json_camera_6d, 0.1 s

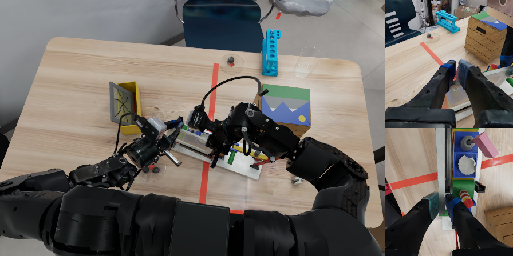R 52 42 743, -28 29 92, 35 -86 37, 6. L -32 -11 719, 69 -56 46, 71 66 -26, 3. Camera 863, 0 -39 -92
{"right": {"position": [0.052, 0.042, 0.743], "rotation": [-0.896, -0.421, -0.142, 0.345, -0.861, 0.374], "gripper": 0.006}, "left": {"position": [-0.032, -0.011, 0.719], "rotation": [0.151, -0.504, -0.850, 0.706, 0.657, -0.264], "gripper": 0.003}}

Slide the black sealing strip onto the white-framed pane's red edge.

{"right": {"position": [0.056, 0.033, 0.731], "rotation": [-0.893, -0.426, -0.144, 0.352, -0.862, 0.365], "gripper": 0.000}, "left": {"position": [-0.032, -0.011, 0.720], "rotation": [0.157, -0.510, -0.846, 0.707, 0.656, -0.264], "gripper": 0.003}}
